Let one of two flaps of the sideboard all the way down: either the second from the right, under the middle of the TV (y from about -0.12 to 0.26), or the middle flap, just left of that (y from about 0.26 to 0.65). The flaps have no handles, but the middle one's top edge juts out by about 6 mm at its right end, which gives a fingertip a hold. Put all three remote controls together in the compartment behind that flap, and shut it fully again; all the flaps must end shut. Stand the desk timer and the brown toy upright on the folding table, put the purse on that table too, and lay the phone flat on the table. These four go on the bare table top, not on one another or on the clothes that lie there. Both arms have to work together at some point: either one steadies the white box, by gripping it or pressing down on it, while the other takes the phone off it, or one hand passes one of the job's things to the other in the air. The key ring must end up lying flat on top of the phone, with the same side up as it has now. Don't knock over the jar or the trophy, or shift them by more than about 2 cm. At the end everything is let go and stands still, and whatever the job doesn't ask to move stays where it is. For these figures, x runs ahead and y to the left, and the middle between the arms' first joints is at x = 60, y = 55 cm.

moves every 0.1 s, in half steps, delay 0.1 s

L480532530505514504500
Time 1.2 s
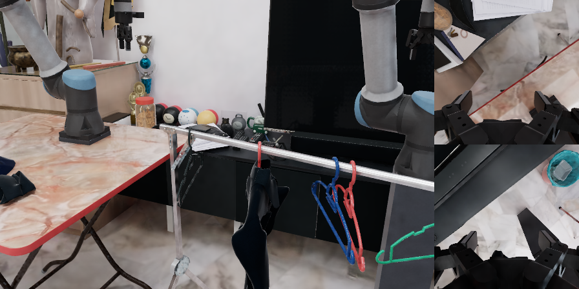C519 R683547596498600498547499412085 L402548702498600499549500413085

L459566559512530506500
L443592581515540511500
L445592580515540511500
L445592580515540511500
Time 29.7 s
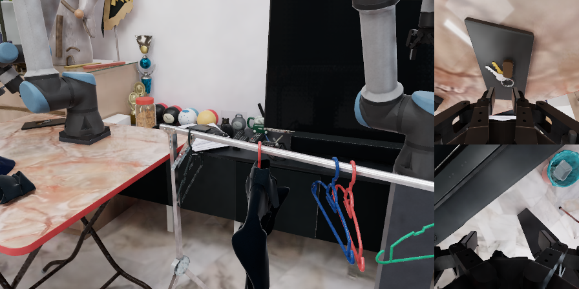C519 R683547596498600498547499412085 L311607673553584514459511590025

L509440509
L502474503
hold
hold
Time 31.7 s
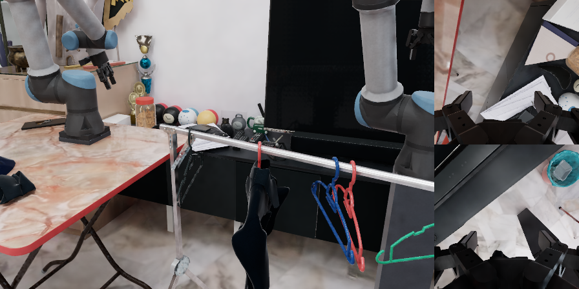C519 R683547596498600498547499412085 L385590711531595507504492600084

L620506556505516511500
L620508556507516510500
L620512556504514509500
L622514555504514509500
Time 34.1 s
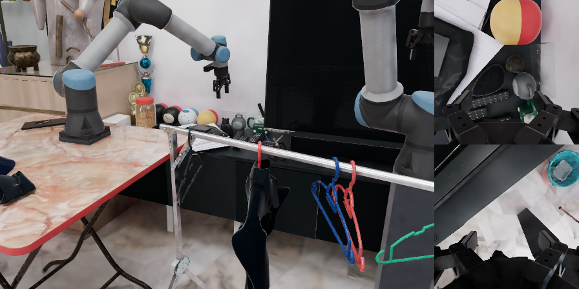C519 R683547596498600498547499412085 L515614767508599512550486586084

L597578545
L596580546
L560554528
L525524511
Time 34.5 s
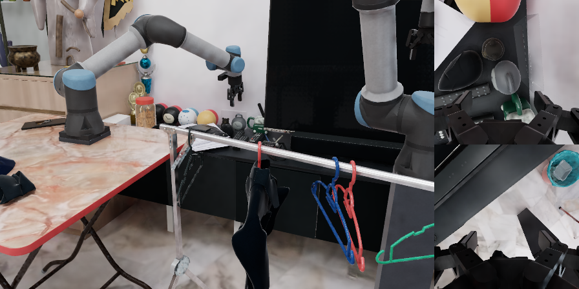C519 R683547596498600498547499412085 L533627775508599512550486585084

L499504498
hold
hold
hold
L502506503498482501460
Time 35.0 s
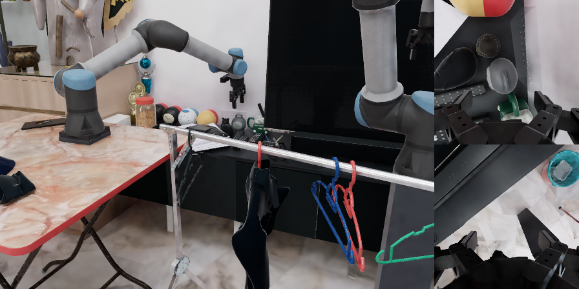C519 R683547596498600498547499412085 L534629776507599512550486585084

L506514508498464501460
L507530510500464500460
L506546508501476502468
L503550508500490500483
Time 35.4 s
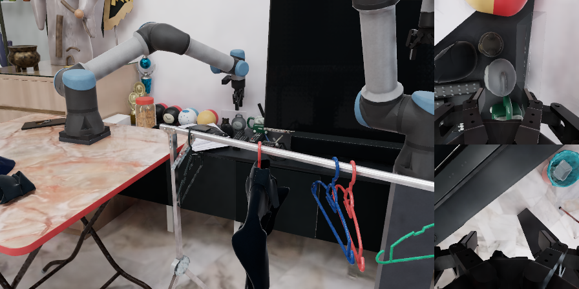C519 R683547596498600498547499412085 L535632777505599513535486593046

L503548508500496500494
L501538504
L501534504
L500518503
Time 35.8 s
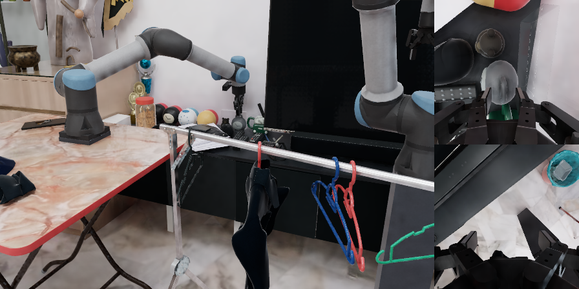C519 R683547596498600498547499412085 L535640778504599513532486594034

L500510503
hold
hold
hold
L500500503500500500466
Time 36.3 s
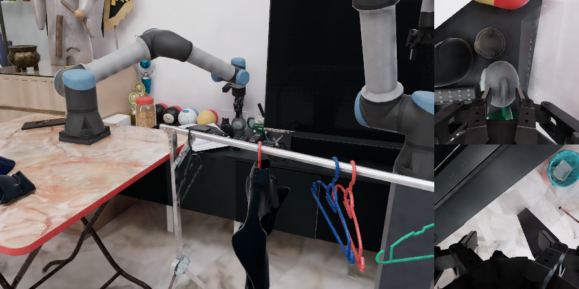C519 R683547596498600498547499412085 L536642778504599513532486594034

L500500503500500500466
L498500501500500500469
L498502501500500500484
L500502500500500500491
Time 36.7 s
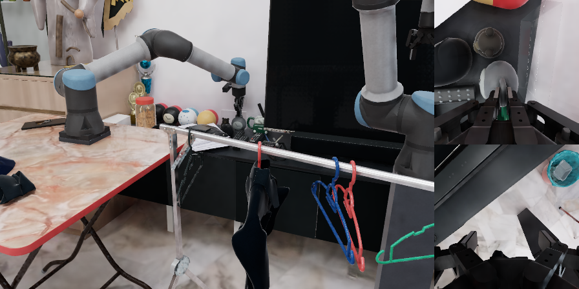C519 R683547596498600498547499412085 L536641779505599513532486594008

L500502500500500500491
L499502498498500501491
hold
L496474495
L494446492
L492402486
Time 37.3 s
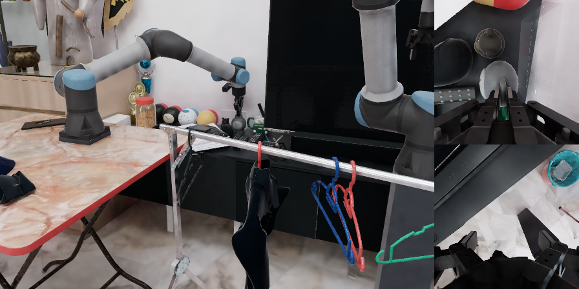C519 R683547596498600498547499412085 L535640778504599513532487594008

L495378479
L484370462
L477376448502502499491
L455404424502506499491
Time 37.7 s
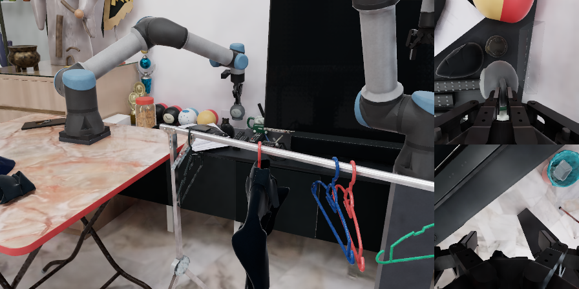C519 R683547596498600498547499412085 L532621774504599512532487594008

L444422410502508499491
L433444398502510499491
L435448397502510499491
L432454396502510499491
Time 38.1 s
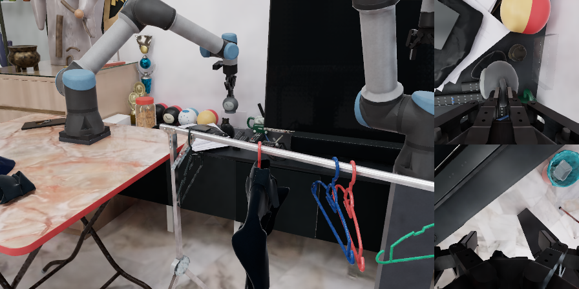C519 R683547596498600498547499412085 L521609758504599512536487592008

L432454396500510497491
L432454396500510497491
L432454396500510497491
L431456395500510500491
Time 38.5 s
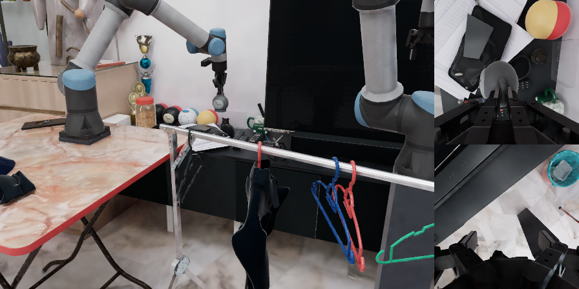C519 R683547596498600498547499412085 L508602739505599512542487590008

L431456395500510500491
L431456395502510499491
L432456396500510497491
L430458397500510497491
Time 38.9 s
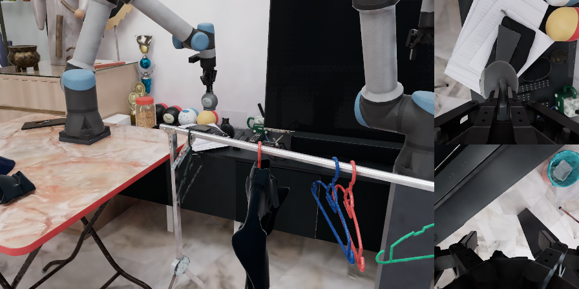C519 R683547596498600498547499412085 L494595720506599512547487587008

L430458397500510500491
L428460394502510499491
L429462393502510499491
L428470394500510497491
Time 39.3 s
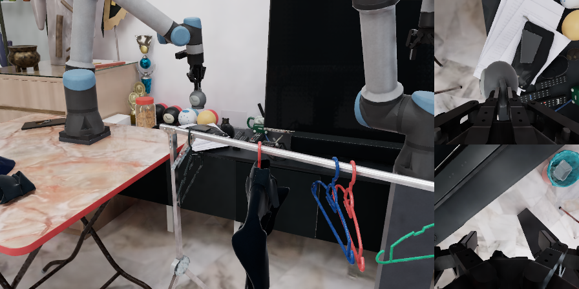C519 R683547596498600498547499412085 L481589701506599511553487584008

L428474394500510500491
L425480394500510500491
L425484391500508500491
L425492391500508497491
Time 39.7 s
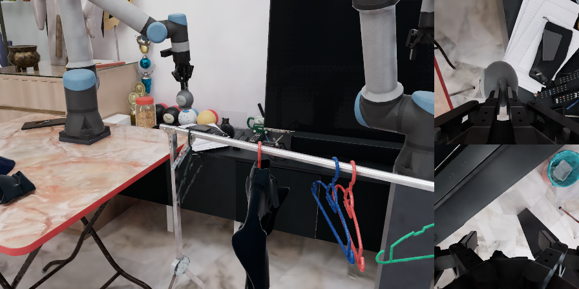C519 R683547596498600498547499412085 L467585682507599511558487581008

L425498391499508498491
L425504394500508500491
L425508394500508500491
L427514397502508499491
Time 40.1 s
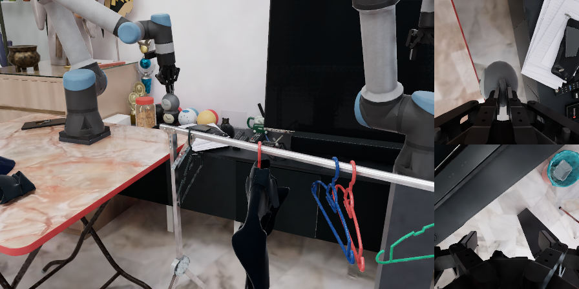C519 R683547596498600498547499412085 L453586663508599510561487578008

L431518399502508499491
L451534422
L465546442
L484552467
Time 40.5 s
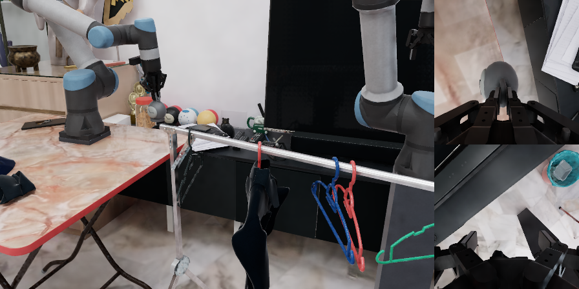C519 R683547596498600498547499412085 L442590646508599511564486575008

L491548477
L499536491
L499528496
L502512499
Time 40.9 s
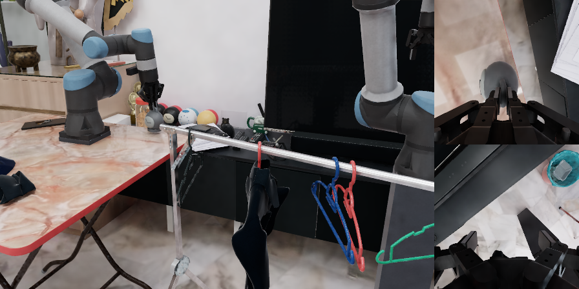C519 R683547596498600498547499412085 L440599643509599511564486575008

L502506499
hold
hold
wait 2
L502498499499500498540
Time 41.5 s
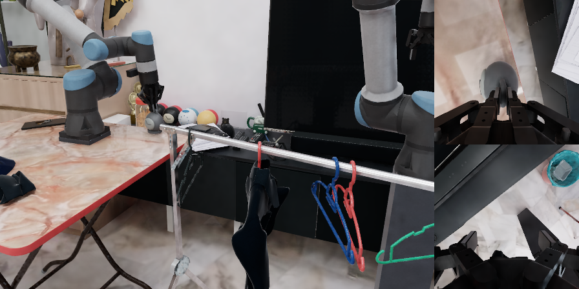C519 R683547596498600498547499412085 L440600643509599511564486575008

L502496499499500498540
L500478500500500500540
L498458501500500500540
L518446531498504504540
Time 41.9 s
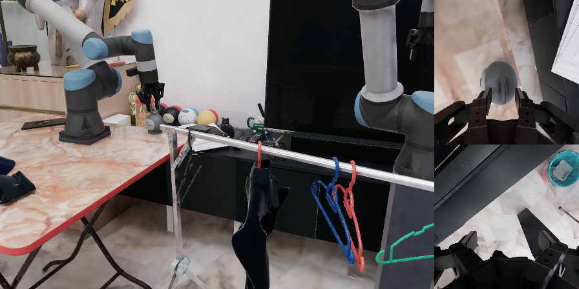C519 R683547596498600498547499412085 L440598643509599511564486575040

L538450559496506505531
L559468591497510510519
L566480598496510508507
L572490606497510510500
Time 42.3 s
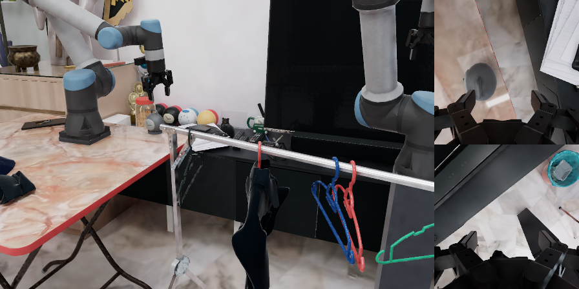C519 R683547596498600498547499412085 L447590654505599509568490572077

L572492606497510510500
L574498605497512510500
L574504605495512511500
L577512602495512511500
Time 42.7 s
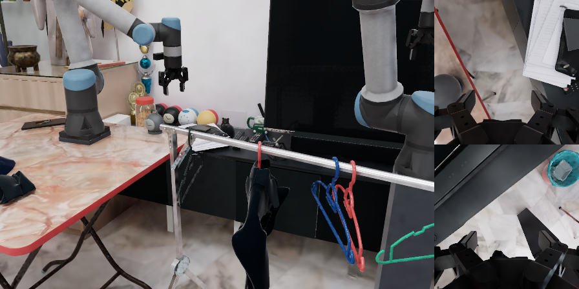C519 R683547596498600498547499412085 L460589673499600507574495568077

L576520601495512511500
L576530598495512511500
L574538595495512514500
L576548591495512514500
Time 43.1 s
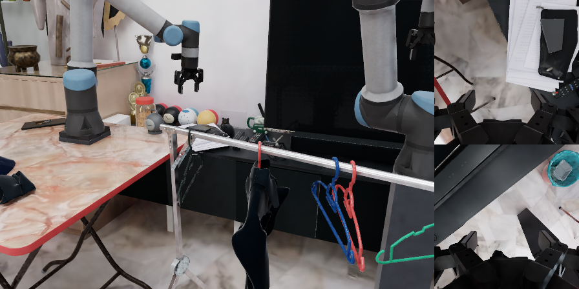C519 R683547596498600498547499412085 L474593691493600505579503562077

L574554587495514514500
L574558587497514512500
L572560586497514512500
L572560586497512512500
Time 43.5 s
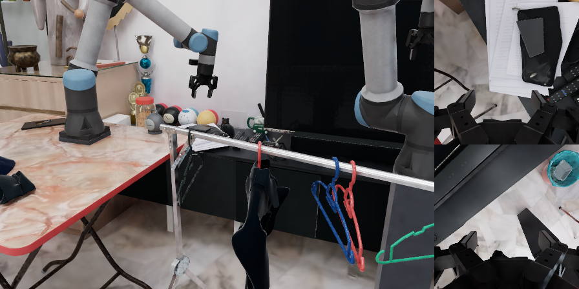C519 R683547596498600498547499412085 L488603707485599503583511554077

L572562586495512514500
L572560589495512514500
L572562589495514514500
L571562587497514512500
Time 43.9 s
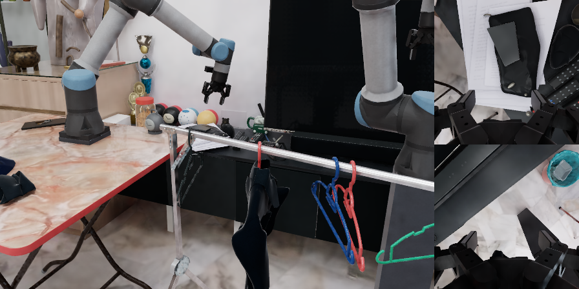C519 R683547596498600498547499412085 L502614722477597502586519547077

L572562586497514512500
L571562587497512512500
L569562588495512514500
L562566591495512511500
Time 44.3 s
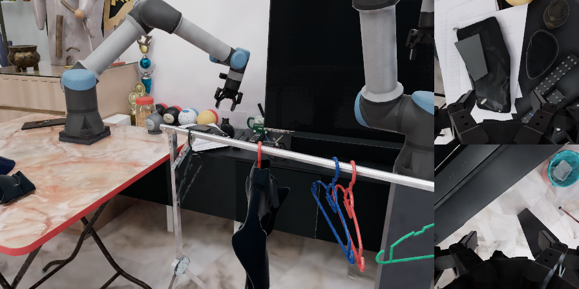C519 R683547596498600498547499412085 L515625737470595503588527539077

L556568593497510510500
L535574598498506507500
L520578602
L504554566
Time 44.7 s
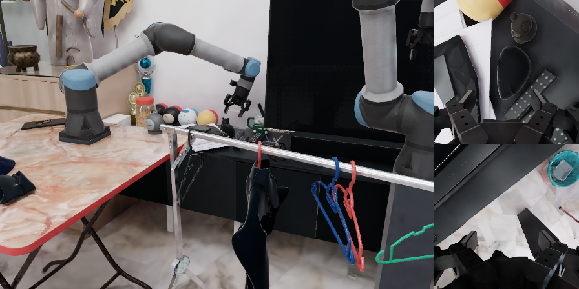C519 R683547596498600498547499412085 L525637754465594503589532533077

L498524528
L494504502
hold
hold
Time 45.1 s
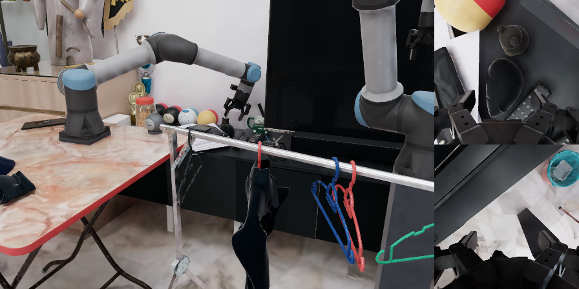C519 R683547596498600498547499412085 L525642760464593502588533533077

hold
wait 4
L488524507500500497500
L477548512
L471560511
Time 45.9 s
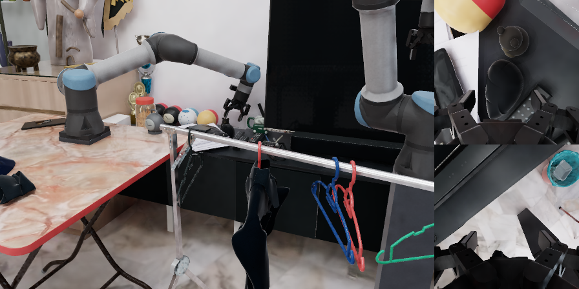C519 R683547596498600498547499412085 L524645761465594502589532533077

L478552507500500497500
L481550501
L484548502
L488540501
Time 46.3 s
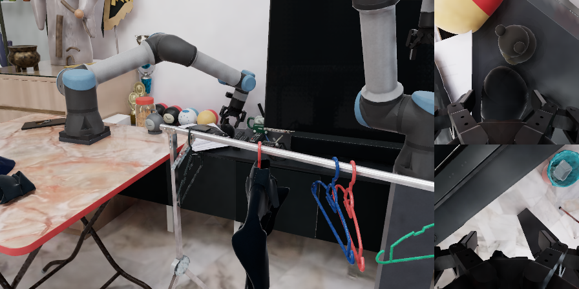C519 R683547596498600498547499412085 L520654762467594503589531533077

L487534499
L492522499
L494512499
L497506500
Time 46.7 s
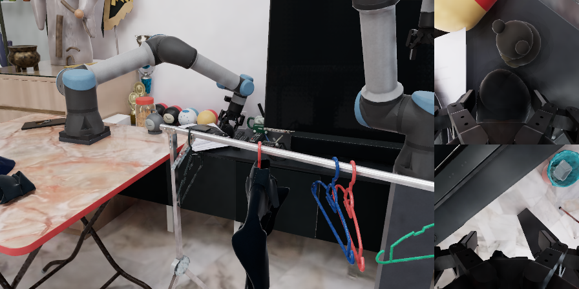C519 R683547596498600498547499412085 L518659762467594503589531533077

L497504500
L497504500
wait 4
L500500500500500500460
L500500500500500500460
L500500500500500500460
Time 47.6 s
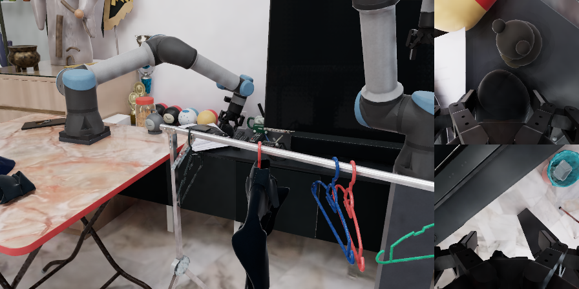C519 R683547596498600498547499412085 L518659762467594503589531533069

L500500500500500500460
L500500500500500500460
L500500500500500500460
L502470496500500500460
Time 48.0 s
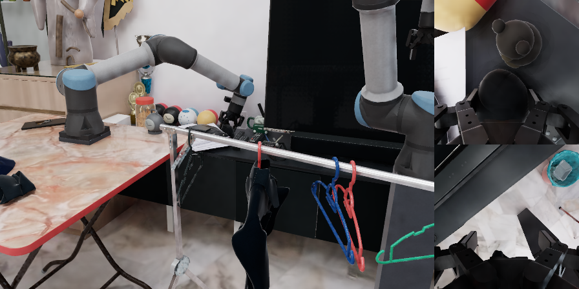C519 R683547596498600498547499412085 L518659762467594503589531533063

L504440492
L507398485
L511378477
L499376451500504500490
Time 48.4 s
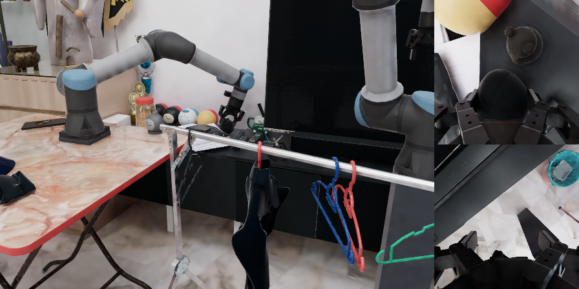C519 R683547596498600498547499412085 L518649761466594502589531533063

L490388428500508500490
L471414402502510499490
L467430393500512497490
L458446385500512497490
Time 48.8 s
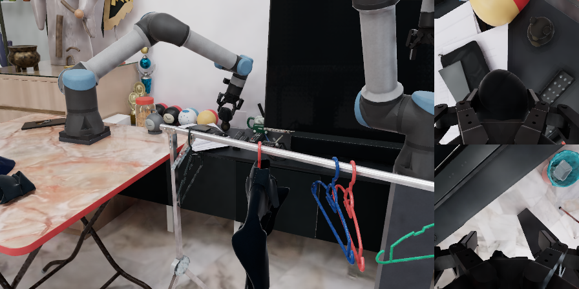C519 R683547596498600498547499412085 L514632748466594504590532529063

L461448385500514497490
L458452382502514499490
L458452382502514499490
L458452382502512499490
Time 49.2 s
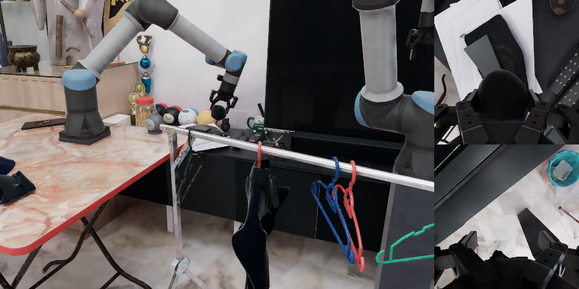C519 R683547596498600498547499412085 L505624727466594507592532522063

L458452385500512497490
L457452383499514498490
L457452383499514498490
L458454382500514497490
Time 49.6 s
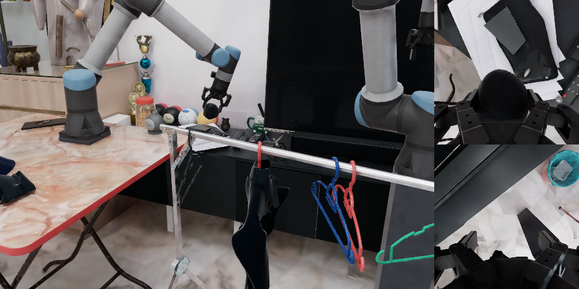C519 R683547596498600498547499412085 L496617706467594509594532514063

L458454382500512497490
L456456381500512497490
L456456381499512498490
L453462381499514498490
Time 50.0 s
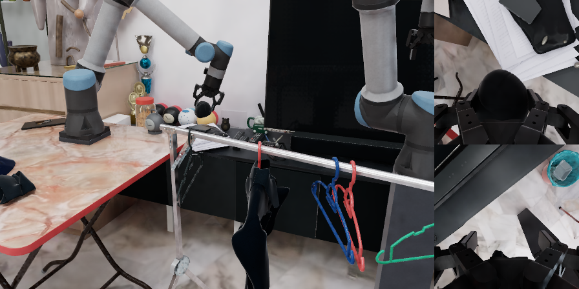C519 R683547596498600498547499412085 L487610685468594512595531507063

L453464381499514498490
L449472379500512500490
L449474379500512500490
L446482378500510500490
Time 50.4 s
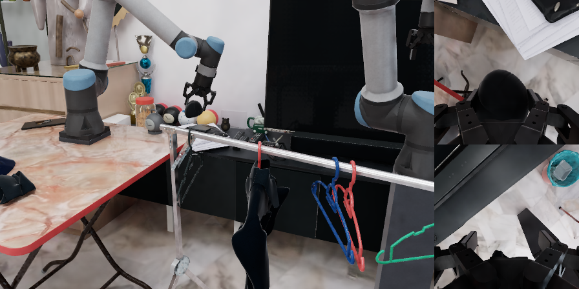C519 R683547596498600498547499412085 L478604664469594515595532499063

L444486380500512497490
L440496380499510498490
L440500380499510498490
L438506382499508498490
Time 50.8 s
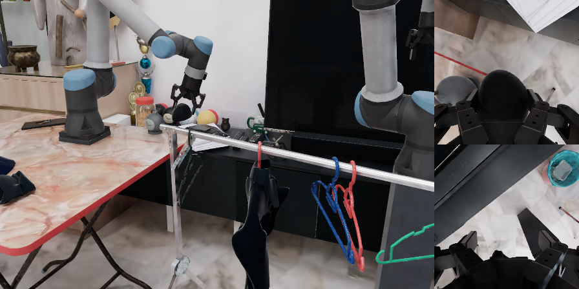C519 R683547596498600498547499412085 L467603643470594517595531492063

L441508382499510498490
L440512388499510498490
L444516392500508500490
L453532418
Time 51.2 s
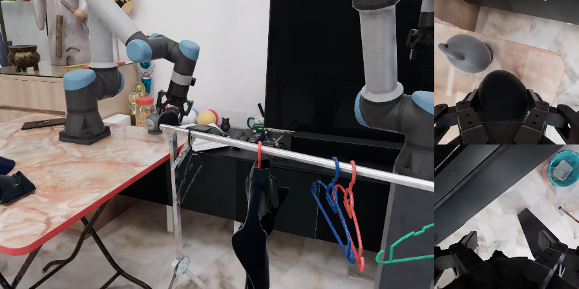C519 R683547596498600498547499412085 L456605622471594519594531487063

L464546440499504498490
L476550468
L483548477
L493536490
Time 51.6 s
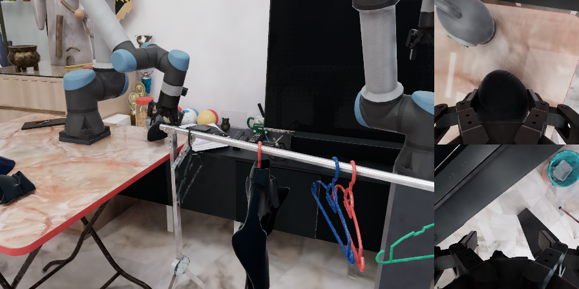C519 R683547596498600498547499412085 L450613613472594519594531485063

L497528492
L499510496
L499504496
hold
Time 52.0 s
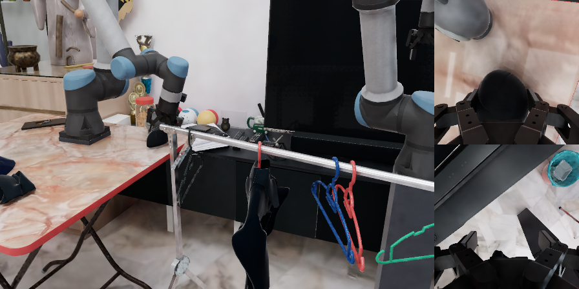C519 R683547596498600498547499412085 L449618612472594519594531485063

hold
hold
hold
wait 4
L500498500500500500517
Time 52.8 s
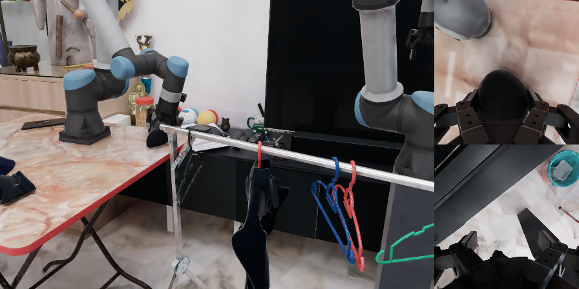C519 R683547596498600498547499412085 L449618612472594519594531485063

L500498500500500500517
L508478497500500500517
L515458494500500500511
L530428503500496500500
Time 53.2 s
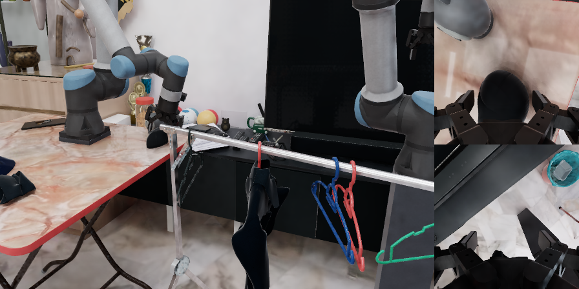C519 R683547596498600498547499412085 L450616611472594519594531485079

L539412513500494497500
L553428555501484494500
L559454591503478490500
L561480621503470488500
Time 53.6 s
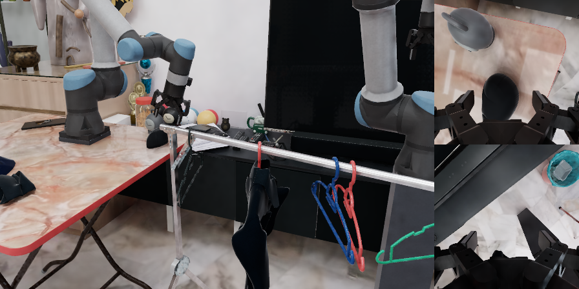C519 R683547596498600498547499412085 L457603616473595518595529490079

L560484622503470488500
L558490624503468488500
L558492624503468488500
L556498625503468488500
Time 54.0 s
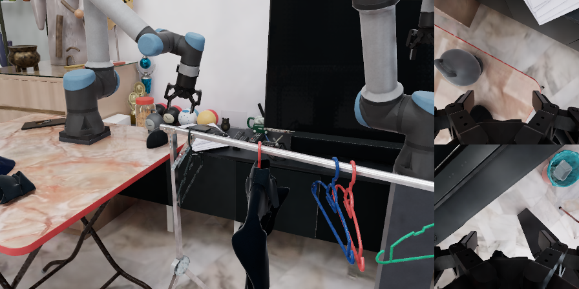C519 R683547596498600498547499412085 L468600638477596515597521510079

L555504626503470488500
L552512628503470488500
L549516628503470488500
L546522627503468488500
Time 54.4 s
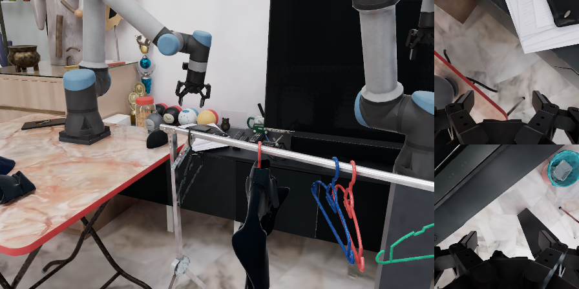C519 R683547596498600498547499412085 L477601660482598512595513529079

L544526629503468488500
L542532628503468488500
L540534629505470489500
L539536628505470489500
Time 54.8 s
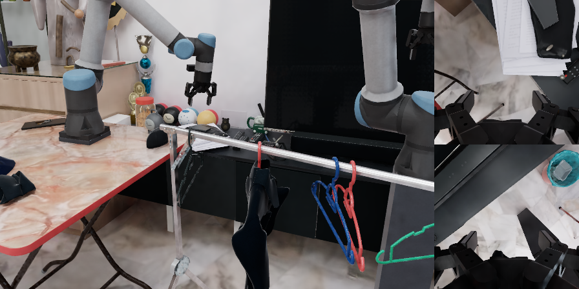C519 R683547596498600498547499412085 L485606683488599511588505547079

L540536629505470489500
L539536628503470488500
L539536628503470488500
L539536628503470488500
